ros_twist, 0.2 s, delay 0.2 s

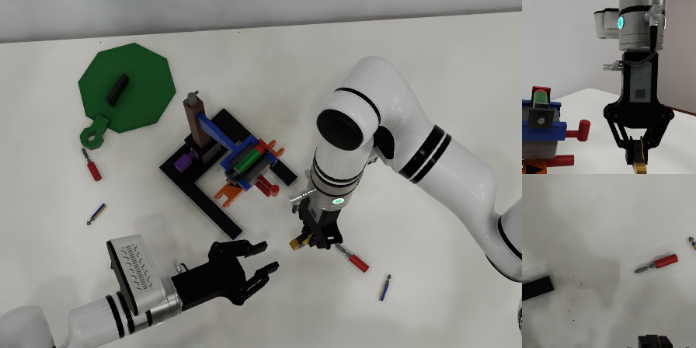R 293 -93 124, -19 9 -98, -91 -39 14, 12. L 263 -20 135, 33 -88 -33, -91 -39 13, 26. Camera 111 -3 1038, 29 -3 -96, -9 -100 0

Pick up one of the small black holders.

right_twist: {linear: {x: -0.002, y: 0.000, z: 0.000}, angular: {x: 0.00, y: 0.00, z: 0.00}}
right_gripper: {position: 0.000}
left_twist: {linear: {x: 0.015, y: -0.042, z: -0.019}, angular: {x: 0.00, y: 0.00, z: 0.00}}
left_gripper: {position: 0.025}
